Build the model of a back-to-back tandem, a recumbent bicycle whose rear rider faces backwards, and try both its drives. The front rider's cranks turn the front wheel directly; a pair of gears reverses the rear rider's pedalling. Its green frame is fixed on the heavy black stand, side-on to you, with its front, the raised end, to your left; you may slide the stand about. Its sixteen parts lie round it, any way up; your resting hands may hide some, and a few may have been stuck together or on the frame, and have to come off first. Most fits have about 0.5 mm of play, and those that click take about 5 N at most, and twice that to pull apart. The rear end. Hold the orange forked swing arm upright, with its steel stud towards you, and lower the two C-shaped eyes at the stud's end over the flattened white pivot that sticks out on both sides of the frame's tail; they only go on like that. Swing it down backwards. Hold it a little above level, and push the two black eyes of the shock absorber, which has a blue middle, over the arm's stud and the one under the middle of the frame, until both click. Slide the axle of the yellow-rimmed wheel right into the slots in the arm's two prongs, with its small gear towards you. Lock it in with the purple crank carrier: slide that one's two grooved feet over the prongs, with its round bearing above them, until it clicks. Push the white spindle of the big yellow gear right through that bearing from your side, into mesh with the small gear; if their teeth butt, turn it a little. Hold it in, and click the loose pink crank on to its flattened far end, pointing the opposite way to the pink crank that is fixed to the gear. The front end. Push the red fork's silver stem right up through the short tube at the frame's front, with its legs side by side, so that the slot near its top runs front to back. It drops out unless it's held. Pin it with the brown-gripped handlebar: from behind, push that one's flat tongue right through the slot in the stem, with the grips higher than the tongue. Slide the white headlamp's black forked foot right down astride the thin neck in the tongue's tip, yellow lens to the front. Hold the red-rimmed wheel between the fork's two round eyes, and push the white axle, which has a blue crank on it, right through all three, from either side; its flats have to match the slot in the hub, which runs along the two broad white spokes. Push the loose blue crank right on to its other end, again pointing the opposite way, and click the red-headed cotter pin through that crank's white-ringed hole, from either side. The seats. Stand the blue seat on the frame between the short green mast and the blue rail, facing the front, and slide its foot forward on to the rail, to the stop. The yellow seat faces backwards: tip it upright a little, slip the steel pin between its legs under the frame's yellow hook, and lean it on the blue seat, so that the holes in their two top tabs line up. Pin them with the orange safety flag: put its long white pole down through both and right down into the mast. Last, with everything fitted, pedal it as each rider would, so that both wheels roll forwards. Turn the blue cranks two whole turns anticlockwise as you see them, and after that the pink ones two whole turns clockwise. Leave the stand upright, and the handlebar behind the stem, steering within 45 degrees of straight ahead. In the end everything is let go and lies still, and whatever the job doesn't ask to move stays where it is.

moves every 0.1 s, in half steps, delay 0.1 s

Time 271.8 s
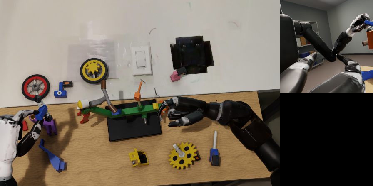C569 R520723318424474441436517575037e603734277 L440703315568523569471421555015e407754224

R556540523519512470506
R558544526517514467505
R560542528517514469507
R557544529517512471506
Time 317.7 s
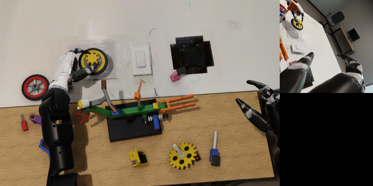C569 R564697327425513564530420552048e636708249 L462748376574551545455487588042e450743274

L494436497521506516490
L497438492520506518490e496500500
L501432486524508520490
L501442488521506514490
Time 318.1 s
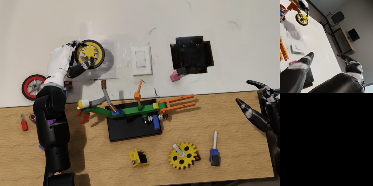C569 R564697327425513564530420552048e636708249 L462736375570553548462471588043e449743274

L502448482520506518490
L504442476524508522490
L502456482519506516490
L502460476518504518490
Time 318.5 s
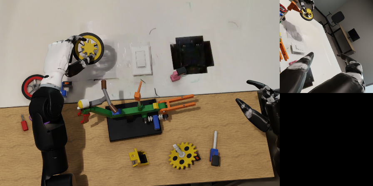C569 R564697327425513564530420552049e636708249 L463724372567553553471453583043e447743273

L507450467524506522490
L506462474519506516490
L505468472518504518490
L510460461524504522490
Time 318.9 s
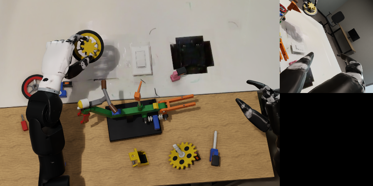C569 R564697327425513564530420552049e636708249 L465715366561553558482438576043e444745271

L517452449530506525490
L517454447532504527490
L519458446532502525490
L521460444532504523490e466516475
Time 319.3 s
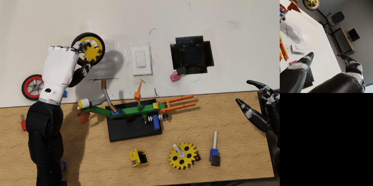C569 R564697327425513564530420552049e636708249 L468706358555551566495423564043e442747269

L526466442534504521490e462516472
L526472442534502523490
R477500490496486498500 L529478443534502519490
R452498481492474497500 L534478441535504517490
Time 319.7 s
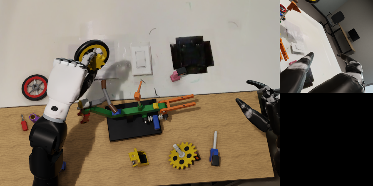C569 R564698327424514563529420553049e636708249 L474698347548542577509410544043e437750264

R442496476490468497496 L538486441535504517490e473516467
R438492472492464497500 L538490441537504515490e467514467
R442494474492464497500 L536502439535504515490
R450496479490466495500 L534510439533504515490
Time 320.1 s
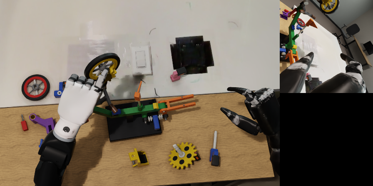C569 R551698321411521540511425565049e635706253 L482694334546524586522404515043e434754257

R455494488490468497493 L536516435533506515490
R457490492490468499493 L536520433533506515490e478518456
R474488500494480499500 L522518458519504508490e473508471
R470486499496482500500 L518522459517504510490
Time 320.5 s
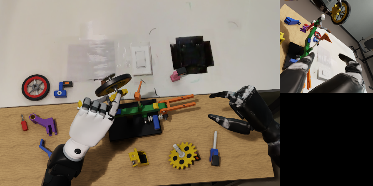C569 R543699319405525520496430571044e634705257 L489697322548511587532405494043e432758250

R458488494492474499500 L521524448525502512490
R462486494494478501500 L521522452519504510490
R456486494496480502500e477518536 L521528452517506510490
R443492487494476499500e468524543 L521528444523504512490
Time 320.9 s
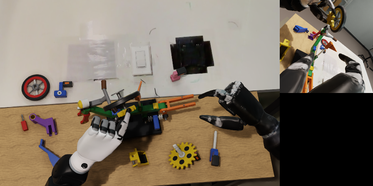C569 R537698318404528507486434574044e631706262 L493700315548502588539410481043e430760245

R443492487496476502500 L519526448519504510490
R439492486496478502500 L516528455513504509490e485506468
R439496488494482499500 L512524461513504509490e485504472
R441500486496484500500 L511520465511504507490
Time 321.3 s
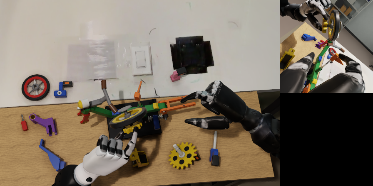C569 R525699315405529490473438574044e625710270 L497705304551493586546418466043e429762239

R451498489496486500500 L509518473510502505490
R470498495498492500500 L504510482506502503490
R476498498498496502500 L501504492
R478500496498496502500
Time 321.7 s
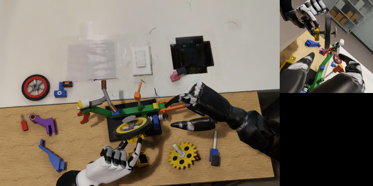C569 R519699313406529484469440574044e620712275 L498707301552491585547420463043e428762236

R476502494498494500500
R480500496
R482500498498496500500e485514511
R482500498e485514509
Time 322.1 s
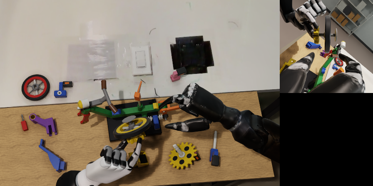C569 R515701312407529480466442574044e618713277 L498707301552491585547420462043e428762236

R482500498498498502500
R486500497
R492500497
R496498500
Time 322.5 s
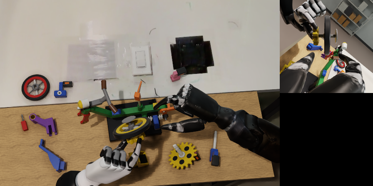C569 R513701312406528479466443575044e616715279 L498707301552491585547420462042e428762236

hold
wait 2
R486506501496496504500
R476512500493492507500
R472514497493492507500
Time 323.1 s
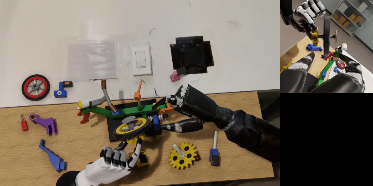C569 R511701312406527478466443575044e614716279 L498707301552491585547420462043e428762236

R476510496495496506500
R480506494
R484504495
R484504495
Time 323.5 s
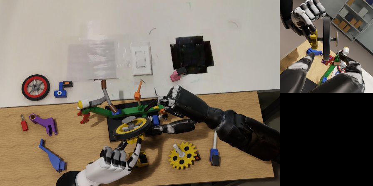C569 R507703312406524474465444575044e611719281 L498707301552491585547420462043e428762236

R484504495
R485502493
R488502495
R494500497500498500460
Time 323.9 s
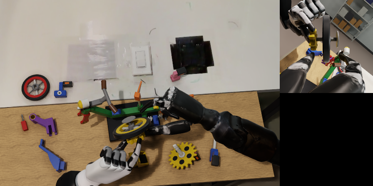C569 R504704311406524475465444575044e609721282 L498707301552491585547420462042e428762236

R498498498500498500460
R498498498500500500494
R500498500500500500495
R500500500500500500494
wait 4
R523508510496502496494 L500500500500500500529
R546514522495504491494 L500500500500500500529
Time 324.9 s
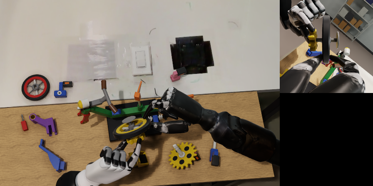C569 R504704311406524474465444575012e610720281 L498707301552491585547420462043e428762236

R565520532491506487494 L500500500500500500523
R573522539491508487494 L500500500500498500505
R569522535493508487494
R567522532491510487494
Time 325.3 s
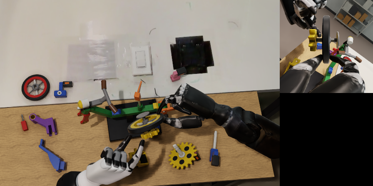C569 R516709317408531475462452579012e616715278 L499707300553490585547421462059e428762236

R571522531489510489494
R568522528491510489494e529494469
R569524531491510489494e527498468 L489502485
R569526531489510489494 L479504468
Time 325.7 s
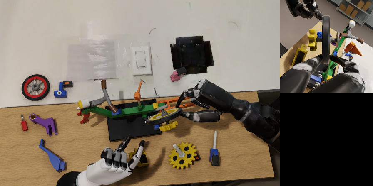C569 R526712321410536477462459583012e622712274 L498707300553490585547421462059e427762235

R568526528489512489494 L473506463
R567520530489512491494 L469506467494502495500
R570522529489512489494 L467504469489506489500
R567522530491512489494e514500479 L467502471489506489500
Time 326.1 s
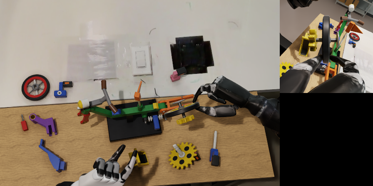C569 R540718328411542480466470589012e626709269 L493708293554491584544418464059e423762227

R565524530489514489494e510506481 L463502483485506487500
R565528534489516491494 L459500492481506484500
R561532530487514489494 L460500498483504484500
R563532532487516489494 L459498506481502484500
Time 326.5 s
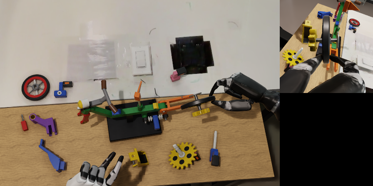C569 R552723333414548484471480594012e628709267 L486707290557495582533410472059e419761221

R561532532487518487494 L457498512479500484500
R557532529489516487494 L458498514481500486500
R552540529489516485494e498510498 L458500520479500486500
R545550530488516483494e494514503 L453500526477498484500
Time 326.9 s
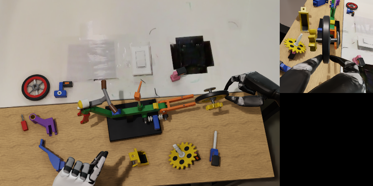C569 R562729338417554488479489597012e629707266 L479706292558499581522404482059e416760219

R536546525489514487494 L458498524481498486500
R505552514491504485494 L453500530477498486500
R479556508495498486494 L444500535471496483500
R476532504497496492494 L438496536470496481500
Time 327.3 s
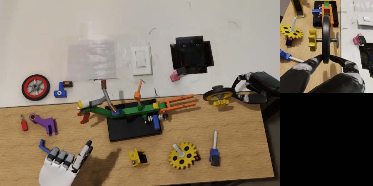C569 R568739343423563491485497599012e627709267 L470706297559505581510401499059e412758218

R486508503 L441494533470498479500
R496496504 L445494529470498481500
R500496502 L447492525472500481500
L450490519472502479500e486488501
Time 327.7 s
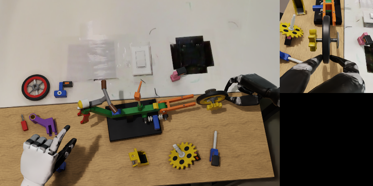C569 R564743342424564487483499599012e625710269 L457706304560516578492404526059e407754217

L452488518472500479500e490492501
L454488520476500480500
L458490520479500484500
L466492521483500488500
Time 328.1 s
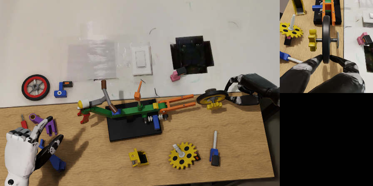C569 R564743343424564488483499599012e625710269 L449705307564521574480411542060e404752217

L472496521487500491500e503500514
L478496520491502491500e510506517
Re498510498 L482494516493500491500
Re498510498 L489496513495502493500
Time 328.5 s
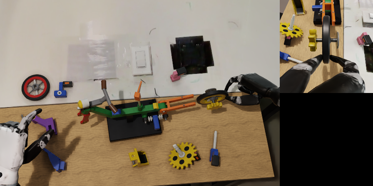C569 R565742343425565488483499599012e625711269 L443704311565524572475417550060e403751219

L491498513495502493500
R500506498 L489498513495500493500
L489498513495502493500e511506513
L489498511494502495500e513508513
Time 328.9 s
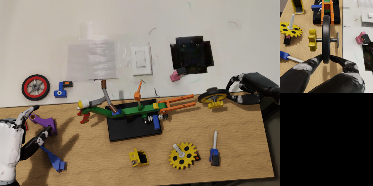C569 R565742343425565489484498599012e625711269 L442704313567524570472420554060e403751221

L493496507
L500494502
hold
hold
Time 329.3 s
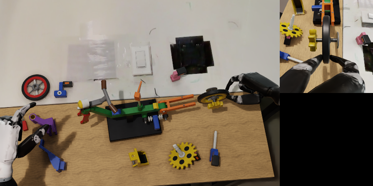C569 R565742343425565489483498599012e625711269 L440704314567524570471422555060e404752222

hold
R496504504499498508494
R493510505497496514494
R484514502495496514494
R476512502495496512494
R470506497497498508494
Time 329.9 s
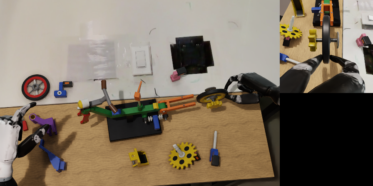C569 R564744344421560486482499598012e623714270 L440704314568524570471422555060e404752223

R470502495
R474502494
R478502496
R484502497
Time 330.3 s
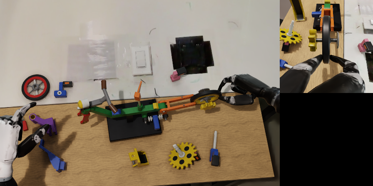C569 R559745343420558485481500598012e622716271 L440704314568524569471422555060e404752223

R484502497
R484502497e494514499
R482502496e492516499
R486502495
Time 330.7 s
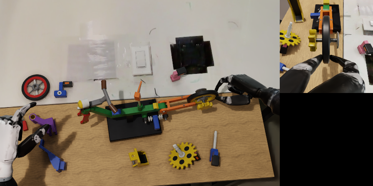C569 R557745344420558486482499598012e621717271 L440704314568524569471422555060e404752223

R492502495
hold
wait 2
R492500497
R488500497
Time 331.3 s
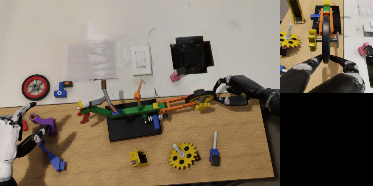C569 R556745343419557485482500598012e621718271 L440704314568524569471422555060e404752223

R484500495
R486500495
R486502497
R484502499
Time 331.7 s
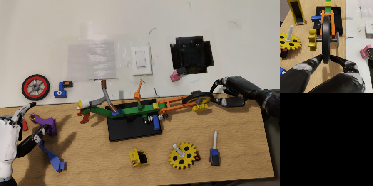C569 R553745342420557485481500598012e620719271 L440704314568524569471422555060e404752223

R488502497
R494502497
hold
hold
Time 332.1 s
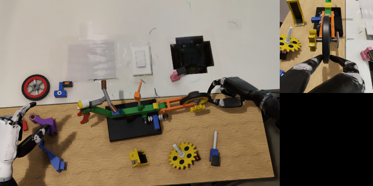C569 R552746342420557484481500598012e620719271 L440704314568524569471422555060e404752223

hold
R486502499
R478504496
R476502494
R480502496
R482502496
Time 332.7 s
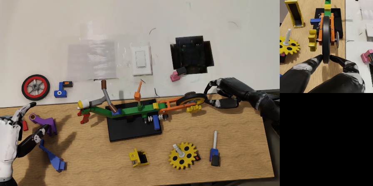C569 R549746341420557485481500598012e619720272 L440704314568524569471422555060e404752223

R482502496
R486502497
R486502497
R484502497
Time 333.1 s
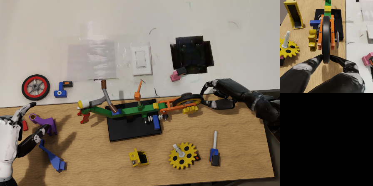C569 R546747341419557485482500598012e618721272 L440704314568524569471422555060e404752223

R486500497
R492500499
R494498497
R494498497
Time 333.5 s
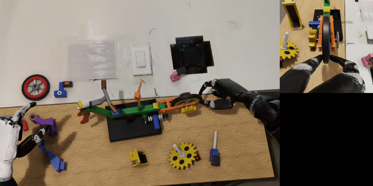C569 R545747341420558486482500598012e618721272 L440704314568524569471422555060e404752223

R494498497
R494500497
R494500497
R496500498
R496500498
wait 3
R502500498 L485524509492500501500
R506500501500498500494 L472548517482500500500
R504500500500498500529 L464564521474500500495
R506500503500500500529 L462566519472502499495
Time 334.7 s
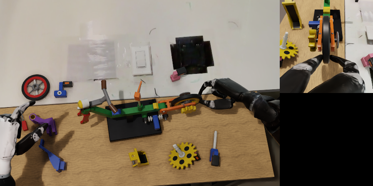C569 R545747341419557486482499598014e618722272 L437710317569529566470428562060e403751222

R506500503500500500515 L464560515474502500500
R510500503500502500505 L465562513474502498500
R510500503 L465566511472502495500
R512500505 L469560509476502496500
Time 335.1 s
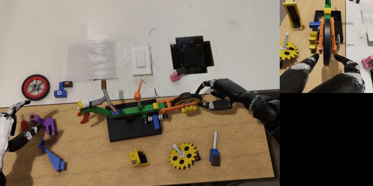C569 R545747341419557485481499598028e617722273 L431720320571537560470439573060e400748221

R508500505 L467558507476502498494
R506500503 L465564507472502497494
L467556507476500498500
R516490503 L465554509476498500500
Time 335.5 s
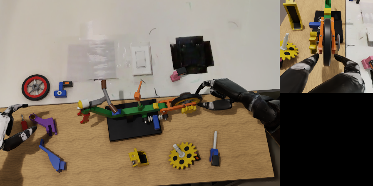C569 R545747341419557485481499598028e618721272 L424734322573545551469455584056e397746220

R531480507 L463560509474500502500
R537478510 L461558508476500502500
R539470510506502501500 L461554512477498506495
R539460508512504503500 L458556514475498508495
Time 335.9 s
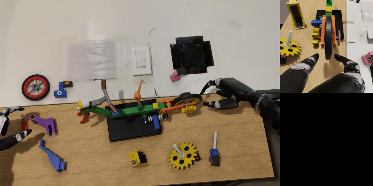C569 R549744341419556484480500598028e620720272 L417744323573553543469469590054e395743221

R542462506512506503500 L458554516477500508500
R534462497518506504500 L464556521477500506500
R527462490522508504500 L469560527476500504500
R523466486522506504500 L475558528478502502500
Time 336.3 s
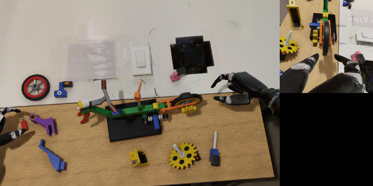C569 R555735342416555493484488598028e624717268 L410756326571561534470483594050e394740227

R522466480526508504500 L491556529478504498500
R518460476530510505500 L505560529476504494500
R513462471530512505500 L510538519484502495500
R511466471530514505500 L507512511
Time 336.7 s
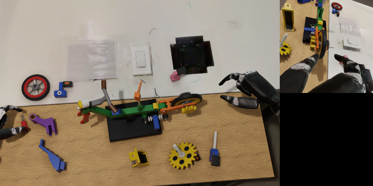C569 R558725339414550509491467594028e628716261 L408768331573564523471499596050e395738235

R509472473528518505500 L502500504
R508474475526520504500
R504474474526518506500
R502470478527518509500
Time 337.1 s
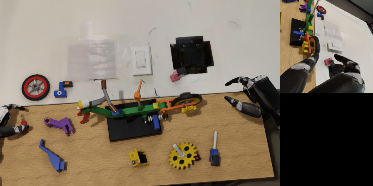C569 R559716335414542530504447585028e631718253 L409768332574564522472500596050e396739237

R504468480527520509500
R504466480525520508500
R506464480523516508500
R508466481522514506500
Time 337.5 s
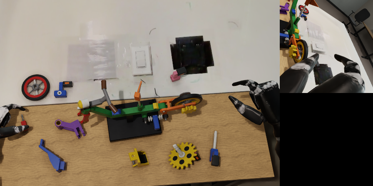C569 R561707331418528551519430569028e631722248 L409768332574564522472500596050e396739237

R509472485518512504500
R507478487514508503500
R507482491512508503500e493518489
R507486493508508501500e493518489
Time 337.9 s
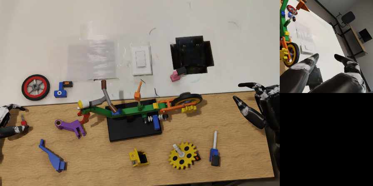C569 R562702329421521558525424561028e631725246 L409768332574564522472500596050e396739237

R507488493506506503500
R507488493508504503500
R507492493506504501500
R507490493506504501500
